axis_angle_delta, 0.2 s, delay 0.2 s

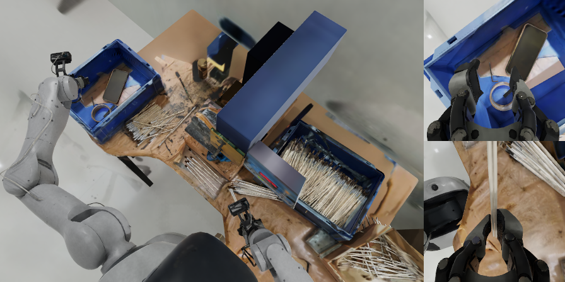R 324 -4 104, 17 44 -88, 93 -36 0, 8. L 269 859 178, 36 53 -77, 82 -57 0, 41. Camera 180 28 1205, 25 23 -94, 69 -72 0

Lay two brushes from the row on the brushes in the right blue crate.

right position: 0.1 -6.1 1.7; rotation: -0.01 0.01 -1.00 7.7; gripper: 0.0
left position: 0.0 0.0 0.0; rotation: 0.12 0.92 -0.38 0.1; gripper: 4.2
